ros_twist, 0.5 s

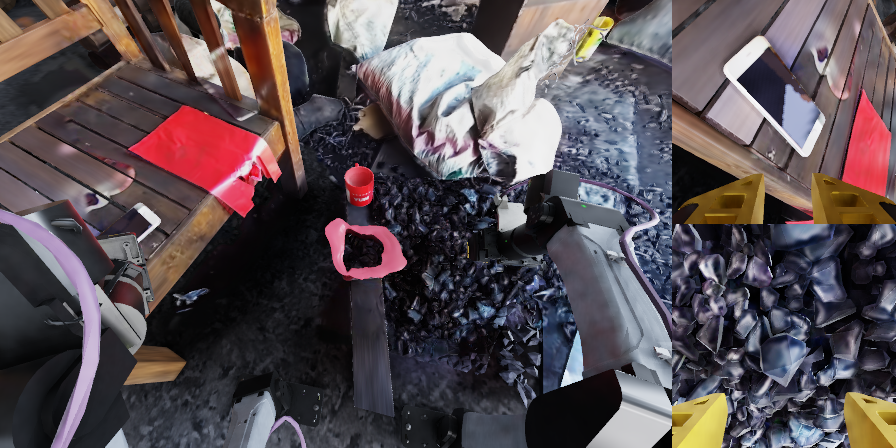R 360 -247 143, 22 1 -98, 3 -100 0, 56. L 166 350 402, 42 73 -53, 72 9 69, 20. Camera 102 21 700, 45 14 -88, 16 -98 -7

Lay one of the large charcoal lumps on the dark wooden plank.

right_twist: {linear: {x: 0.012, y: 0.003, z: -0.056}, angular: {x: -0.02, y: 0.01, z: 0.01}}
right_gripper: {position: 0.056}
left_twist: {linear: {x: 0.000, y: 0.000, z: 0.000}, angular: {x: 0.00, y: 0.00, z: 0.00}}
left_gripper: {position: 0.020}
